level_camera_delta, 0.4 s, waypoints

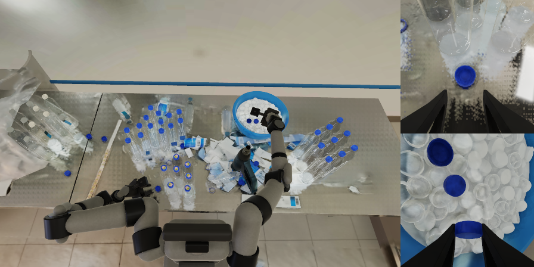R 388 1097 747, -1 87 49, 37 -45 81, 28. L -238 1189 370, 71 64 28, 36 1 -93, 39. Camera 1229, 1 86 51, 100 -2 0

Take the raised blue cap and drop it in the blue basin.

R506525505500500500490 L519518506500500500501
